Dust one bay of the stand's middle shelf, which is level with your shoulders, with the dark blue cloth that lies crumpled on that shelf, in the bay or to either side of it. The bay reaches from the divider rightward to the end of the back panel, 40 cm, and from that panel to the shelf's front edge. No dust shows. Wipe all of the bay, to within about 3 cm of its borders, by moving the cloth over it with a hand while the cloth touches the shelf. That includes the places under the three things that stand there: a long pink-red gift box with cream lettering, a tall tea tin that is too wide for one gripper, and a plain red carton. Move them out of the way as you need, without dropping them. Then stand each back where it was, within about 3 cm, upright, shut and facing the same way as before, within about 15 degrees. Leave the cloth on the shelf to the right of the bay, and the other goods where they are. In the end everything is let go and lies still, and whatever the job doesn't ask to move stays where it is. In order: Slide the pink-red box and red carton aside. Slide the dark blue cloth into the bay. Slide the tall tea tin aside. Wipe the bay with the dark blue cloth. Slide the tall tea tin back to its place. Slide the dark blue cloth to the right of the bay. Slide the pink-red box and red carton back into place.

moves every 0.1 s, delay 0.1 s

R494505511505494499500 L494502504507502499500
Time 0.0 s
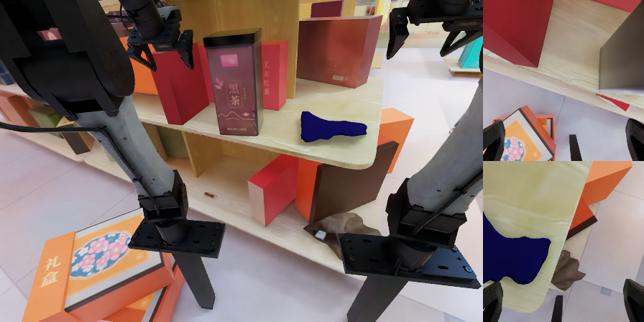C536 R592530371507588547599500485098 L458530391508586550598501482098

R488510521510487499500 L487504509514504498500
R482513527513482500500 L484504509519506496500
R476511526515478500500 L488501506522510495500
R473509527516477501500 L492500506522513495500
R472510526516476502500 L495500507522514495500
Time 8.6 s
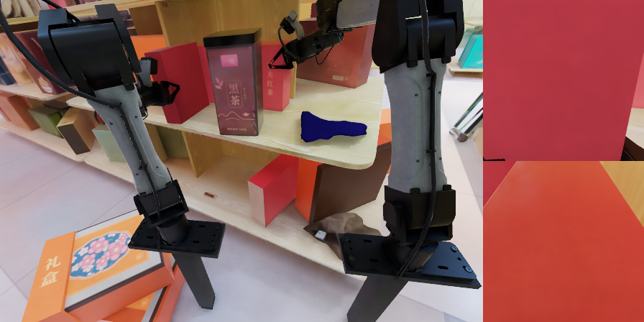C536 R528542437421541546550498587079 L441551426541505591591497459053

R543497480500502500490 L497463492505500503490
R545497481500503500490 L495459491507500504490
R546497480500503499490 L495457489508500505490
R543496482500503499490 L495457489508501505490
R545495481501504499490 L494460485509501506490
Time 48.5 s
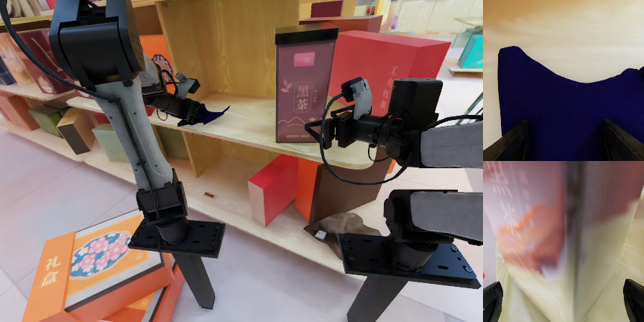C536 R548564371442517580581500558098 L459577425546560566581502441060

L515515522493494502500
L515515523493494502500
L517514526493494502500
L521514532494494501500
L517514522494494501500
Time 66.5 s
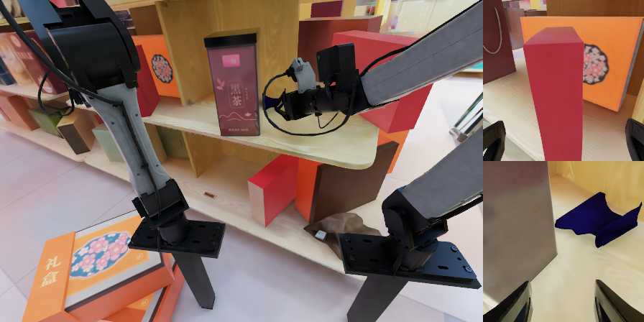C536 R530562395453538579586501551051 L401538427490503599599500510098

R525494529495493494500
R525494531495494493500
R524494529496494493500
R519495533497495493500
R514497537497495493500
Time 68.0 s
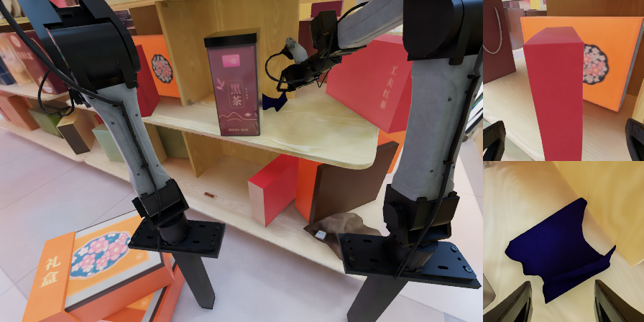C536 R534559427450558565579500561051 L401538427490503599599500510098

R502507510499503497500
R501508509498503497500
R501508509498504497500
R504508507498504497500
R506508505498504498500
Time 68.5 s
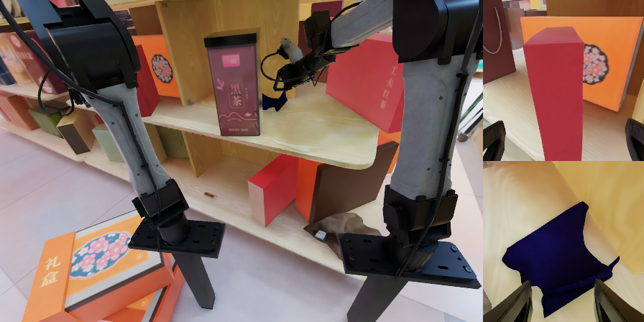C536 R531559430451559564579499561051 L401538427490503599599500510098

R508507503498504498500
R508507503498503498500
R508507503499503498500
R507507503499503498500
R507507503499503498500
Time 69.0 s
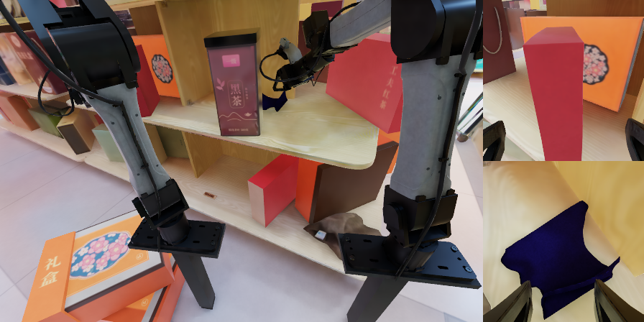C536 R531560430452560564579499561051 L401538427490503599599500510098

R506505502
R505503501
R503501500
hold
hold
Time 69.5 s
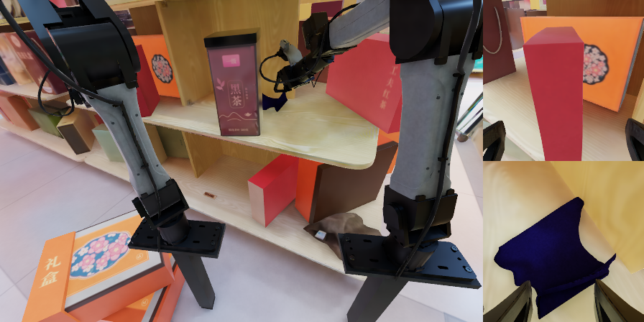C536 R532561431454561564581498559051 L401538427490503599599500510098

R490510506498500500500
R480519513497500499500
R474526520496500498500
R477517513497500498500
R486519508
R494530504
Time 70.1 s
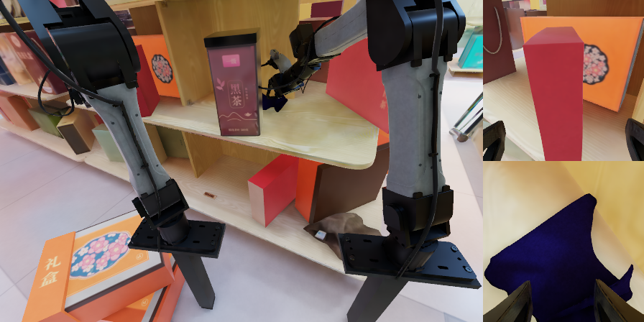C536 R525568436455564562580499560051 L401538427490503599599500510098

R497538503
R498546496496500499500
R500538491494500499500
R502531488493500498500
R511527482493500498500
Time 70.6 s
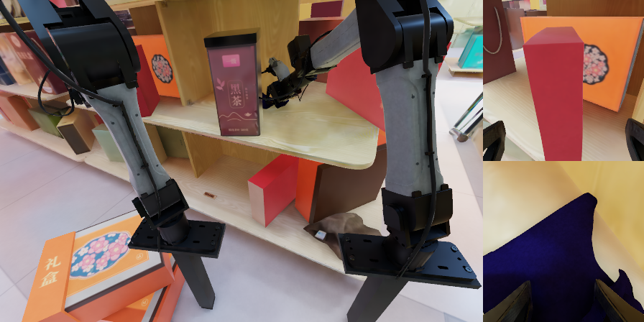C536 R525574439455561565581496559051 L401538427490503599599500510098

R521526476493500498500
R530526467493499498500
R538525463492499498500
R537526465492500497500
R537526465492500497500
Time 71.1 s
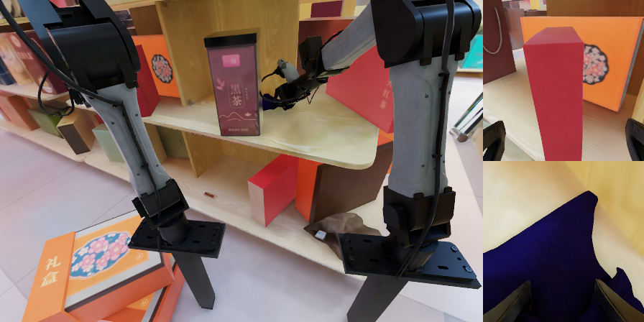C536 R532574432455561565580497559051 L401538427490503599599500510098

R537526464493499497500
R536526465493499497500
R532526460492500497500
R528526454492500497500
R522525457492500498500
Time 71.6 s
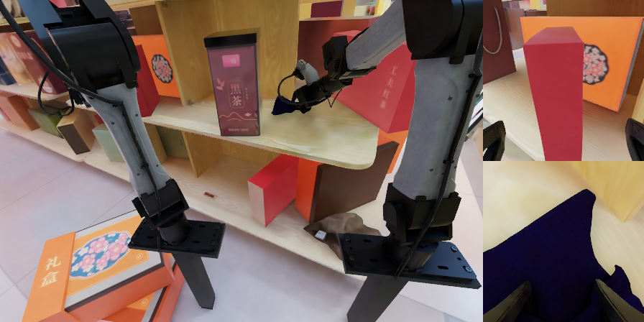C536 R545574423456561565581496559051 L401538427490503599599500510098

R515526454491501498500
R508526449491501498500
R505526448491501498500
R505526447490502498500
R505526446490502498500
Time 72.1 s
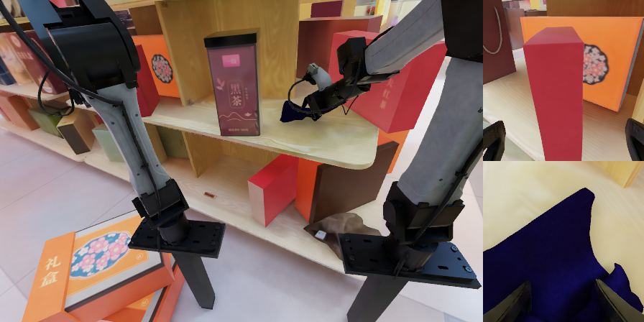C536 R549574408457562565581495558051 L401538427490503599599500510098

R504526447490502498500
R504526446490503498500
R504526445489503498500
R505526447489504498500
R504526447489504498500
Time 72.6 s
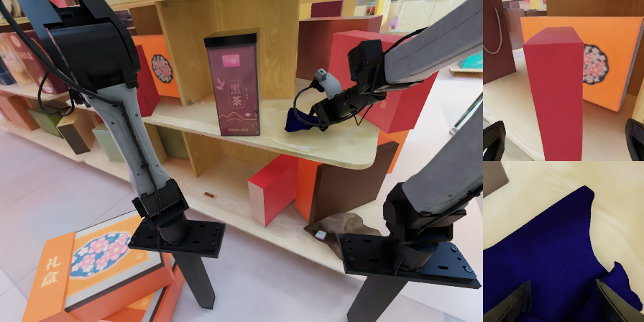C536 R551574392459564565582495557051 L401538427490503599599500510098

R503527445489504498500
R502526448489503498500
R502525460490503499500
R501523470491502499500
R501504478491502500500
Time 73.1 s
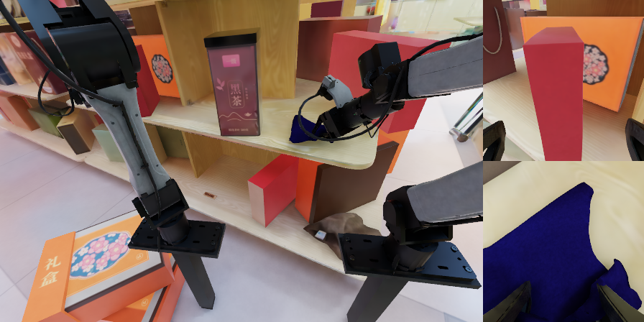C536 R551574378462566565584495554051 L401538427490503599599500510098

R500485482491501500500
R501463488494501500500
R502444495
R518441495507504502540
R533446491512507504540
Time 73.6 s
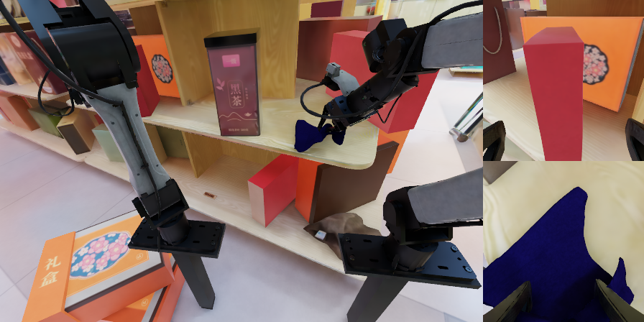C536 R553565371465575556585501552061 L401538427490503599599500510098

R538462484513507504527
R532470484513503504508
R528474484513501504500
R516479489511497503500
R515477489512496502500
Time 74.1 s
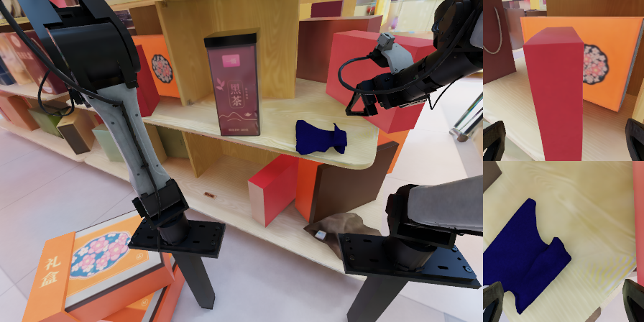C536 R572554365473568568594502535097 L401538427490503599599500510098

R518475487513497501500
R525473486514499500500
R515475491514496499500
R517476494515496498500
R522477493514498499500
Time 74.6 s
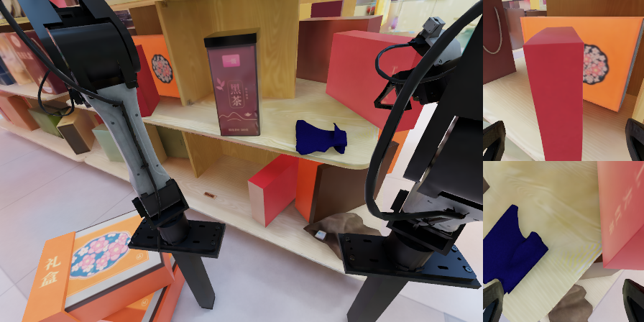C536 R584549359477561576596503527097 L401538427490503599599500510098

R529476491515500499500
R517478496514497497500
R519478503514497495500
R521478506514499495500
R524479506512501497500
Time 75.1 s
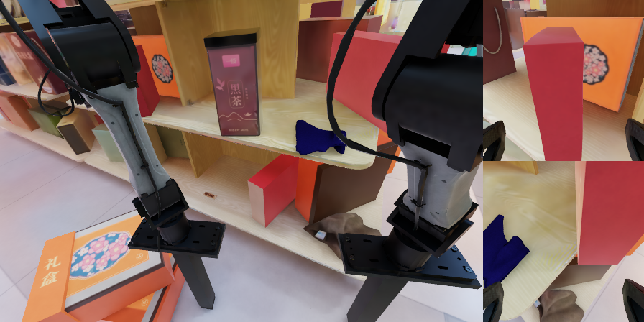C536 R595544356481554582598503521097 L401538427490503599599500510098

R515484505510500498500
R511485508509500498500
R510486510509500498500
R509486510508501499500
R507488508506501502500
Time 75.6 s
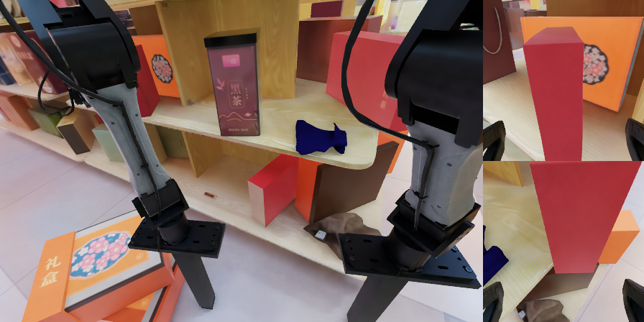C536 R604542358485548586598499518097 L401538427490503599599500510098

R504489507505501502500
R504489507505500502500
R504489506505500501500
R504489507505500501500
R503489507506500500500
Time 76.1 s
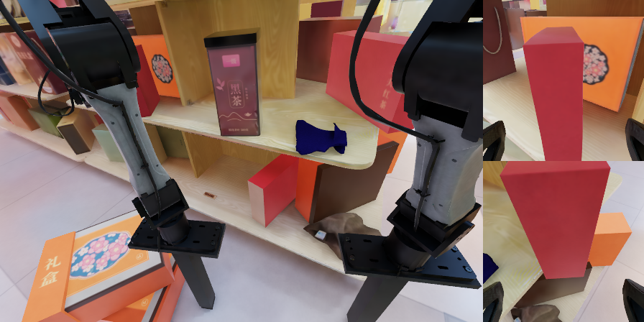C536 R608542360488546588599500514097 L401538427490503599599500510098

R500489505505499501500
R496491503504498502500
R495492503504498501500
R494491502504498500500
R494491502504498500500
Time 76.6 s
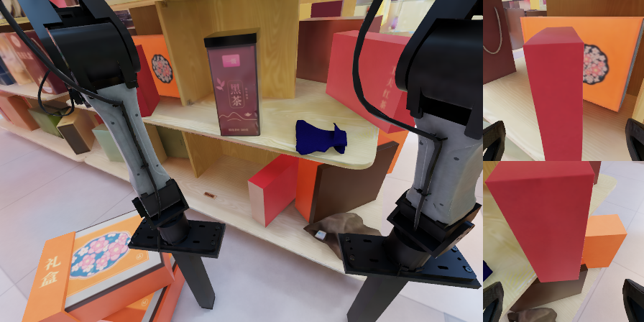C536 R610541361489545588599500512097 L401538427490503599599500510098

R494491502504497500500
R495492502504498500500
R496493502503498499500
R497495501
R498497500
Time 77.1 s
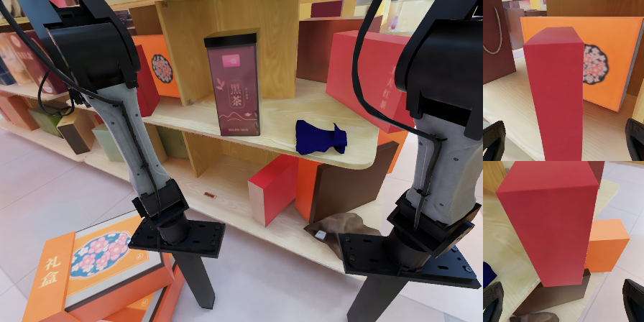C536 R609540361487542590599501514097 L401538427490503599599500510098

hold
hold
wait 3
R498503509 L498507509500500500492
R495507519 L496515518500500500492
R492512524498501503500 L495521525
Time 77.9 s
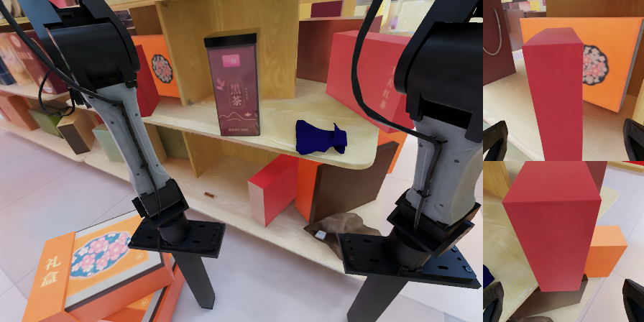C536 R609537364487540591598494517097 L402539428491503600600500509092

R491522523494503509500 L493518527
R495524524493505510500 L492509527
R497523525493506509500 L492504527
R500523523493506509500 L493504525
R502524520492507509500 L494503522
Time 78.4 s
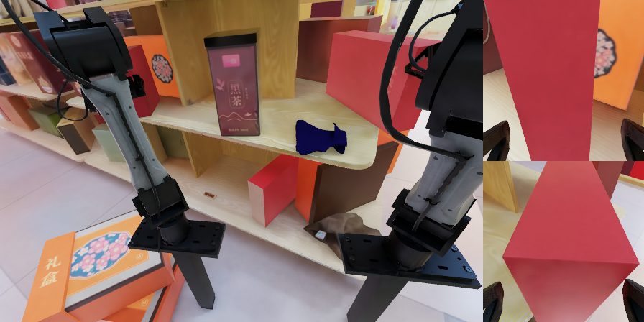C536 R604536375484537592597490521097 L401548438492505600600499508090

R504525517492507509500 L494501518502499500500
R505523510492506507500 L494497512
R505523508493506506500 L495497510
R505520508494505505500 L496497510
R504519509495505504500 L497498511
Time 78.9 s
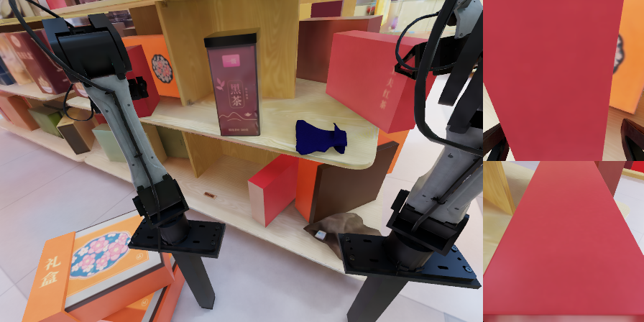C536 R603538382484538591598495519097 L400551445492504600600500508090

R504520508494504504500 L496498510
R504520508494504504500 L496498510
R505520508494504504500 L496497510
R505517507495504503500 L496497509
R506515504496504503500 L496496506
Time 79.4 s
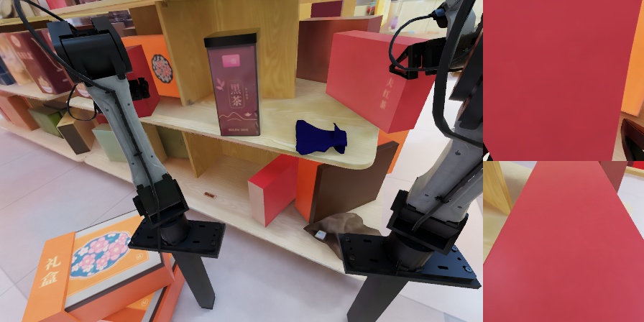C536 R602539385484539590598496519097 L400552447492504600600500508090

R506514502496504502500 L496495504
R506514501496504502500 L497494503
R506514501496504502500 L497494503
R505514501496504502500 L497496502
R504513501496503502500 L499498502
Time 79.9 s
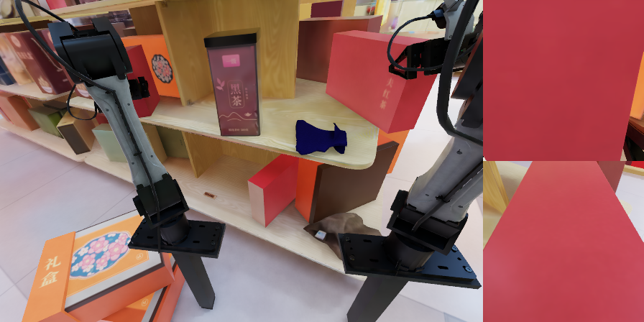C536 R603540386485540590598497517097 L399552449491503600600501509090

R502512500497502502500
R501508499
R500504499
hold
hold
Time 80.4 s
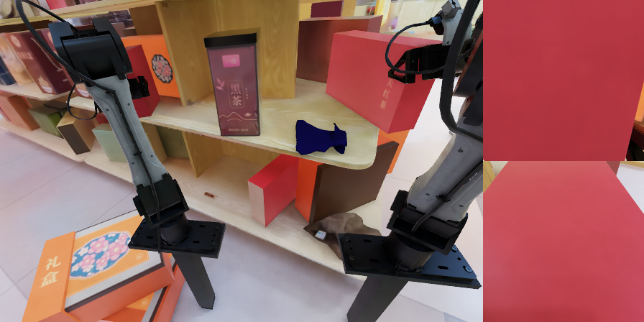C536 R604543386487543589599499515097 L399551449491503600600500509090

hold
R500500500500500500460 L500500500500500500460
R500500500500500500460 L500500500500500500460
R500500500500500500460 L500500500500500500460
R500499500500500500460 L499500500500500500460
R500499500500500500460 L500500500500500500460
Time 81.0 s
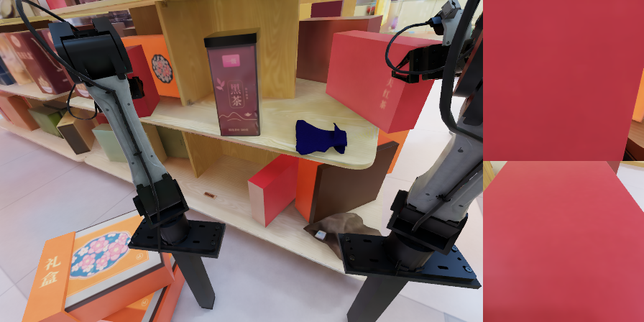C536 R604543386487543589599499515079 L399551449491503600600500509054

L500500500500500500460
L499500500500500500460
hold
L500489497
L500477495
R499499494500496500490 L501466492
